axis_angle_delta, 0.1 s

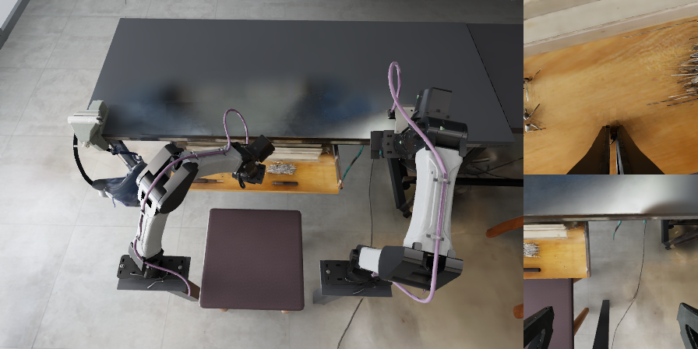R 275 -355 300, 46 -1 -89, 1 -100 2, 90. L 325 23 14, 28 -6 -96, -22 -98 -1, 5. Camera -160 -33 977, 46 2 -89, 3 -100 -1

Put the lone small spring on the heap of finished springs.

right position: 0.0 0.0 0.0
left position: -0.1 0.2 1.1; rotation: -0.19 0.98 0.02 0.4; gripper: 0.0
